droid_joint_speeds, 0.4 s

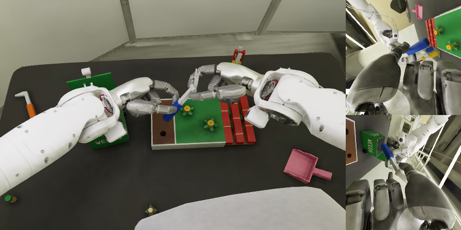R joints 83 -42 -4 86 -32 5 -2, 505 8 231, -21 92 -33, -91 -6 41, 30, tips -50 -71 198, -47 -109 198, -28 -73 100, -8 -77 94, 10 -85 84. L joints 88 -49 -15 86 -33 9 10, 485 53 201, -27 -89 -36, 92 -12 -38, 15, tips -46 81 191, -46 106 190, -28 77 99, -7 79 94, 11 86 83. Camera 174 71 766, 45 -2 -89, -4 -100 0

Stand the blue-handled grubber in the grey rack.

[-0.01, 0.02, 0.00, 0.01, 0.00, -0.04, -0.01, 0.69, 0.000, 0.000, 0.000, 0.000, 0.000, 0.000, 0.000, 0.000, 0.000, 0.000, 0.000, 0.000, 0.000, 0.000, 0.000, 0.00, 0.00, 0.00, 0.00, 0.00, 0.00, 0.00, 1.00, 0.000, 0.000, 0.000, 0.000, 0.000, 0.000, 0.000, 0.000, 0.000, 0.000, 0.000, 0.000, 0.000, 0.000, 0.000]
